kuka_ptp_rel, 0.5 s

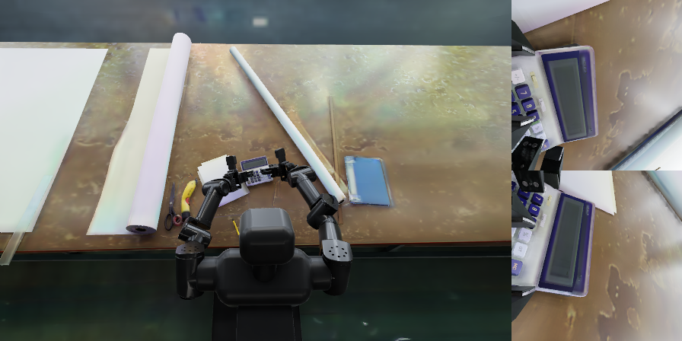R joints -52 -11 57 -35 -53 27 22, 652 -52 33, 49 60 -63, 54 -78 -31, 63. L joints -31 11 -27 -65 59 41 13, 622 53 35, 63 -42 -65, -12 -88 46, 62. Camera -141 40 1358, 51 -2 -86, -1 -100 2

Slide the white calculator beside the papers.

R: PTP_REL {A1 0.79, A2 -0.18, A3 -0.08, A4 -2.46, A5 -0.34, A6 0.53, A7 -2.29}
R: GRIP(60.5)
L: PTP_REL {A1 0.45, A2 1.35, A3 -0.20, A4 -1.10, A5 0.93, A6 0.16, A7 0.02}
L: GRIP(60.4)
